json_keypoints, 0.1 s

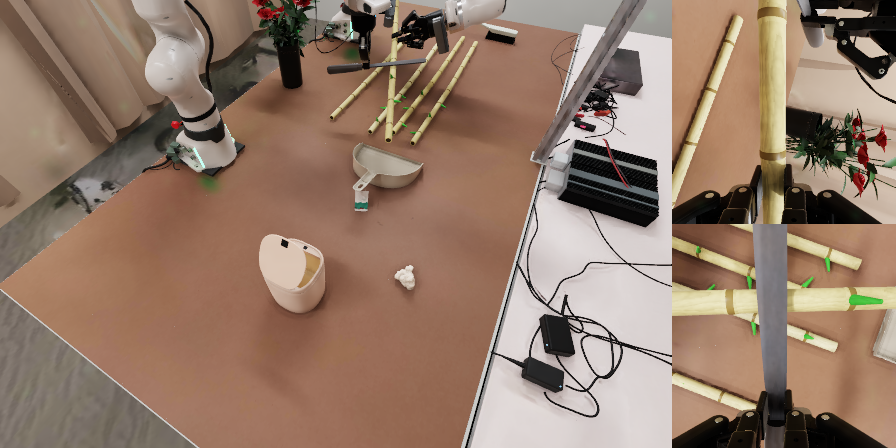R 350 -82 208, 10 5 -99, 36 -93 -1, 17. L 376 100 225, -87 -32 -37, -30 -27 92, 20. Camera 817 -1084 770, -32 52 -79, 87 49 -3
{"right": {"points": [337.7, -88.3, 327.7, 343.0, -64.8, 208.7, 356.3, -99.6, 208.2]}, "left": {"points": [480.6, 137.9, 270.4, 370.0, 94.5, 243.9, 382.0, 105.5, 206.9]}}

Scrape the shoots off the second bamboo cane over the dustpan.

{"right": {"points": [345.0, -126.3, 319.9, 353.9, -111.2, 200.7, 361.3, -130.2, 200.6]}, "left": {"points": [480.5, 138.0, 270.4, 372.9, 97.3, 234.8, 378.9, 102.8, 216.1]}}
